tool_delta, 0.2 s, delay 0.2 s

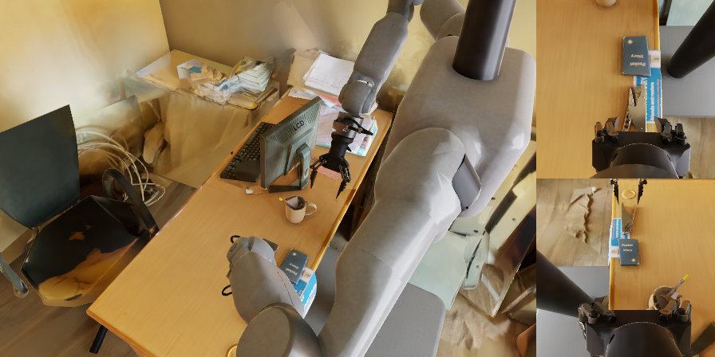R 174 854 753, -25 87 -43, -87 -1 48, 87. L 1 940 450, 14 97 22, 88 -1 -48, 66. Camera 1024, 0 72 69, 100 0 0

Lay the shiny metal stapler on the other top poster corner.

R500500500500500500501 L489485462501500500509
